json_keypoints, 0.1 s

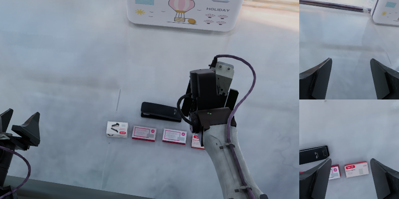R 453 -135 108, 62 -12 -77, -17 -99 1, 71. L 341 326 169, 100 -1 2, -1 -99 14, 70. Camera 47 -45 1033, 41 7 -91, 16 -99 0
{"right": {"points": [378.5, -121.0, 201.4, 460.9, -90.3, 107.9, 445.3, -180.1, 109.1]}, "left": {"points": [220.8, 326.9, 167.0, 340.2, 281.2, 175.2, 341.3, 370.4, 162.6]}}

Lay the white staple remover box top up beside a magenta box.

{"right": {"points": [380.6, -121.5, 203.5, 461.0, -85.6, 110.1, 448.5, -176.0, 109.1]}, "left": {"points": [220.7, 326.9, 167.0, 340.1, 281.1, 175.3, 341.2, 370.4, 162.7]}}
